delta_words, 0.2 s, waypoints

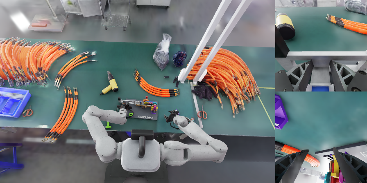R 307 1338 496, -32 73 60, -77 17 -62, 59. L -101 1355 631, 9 50 86, 100 0 -10, 33. Camera 1395, 1 88 48, 100 -1 0

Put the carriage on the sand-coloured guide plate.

R right 37 down 4 away 2 tipnear 5 cw 2 tipright 1 close 1 L right 0 tipaway 0 close 33
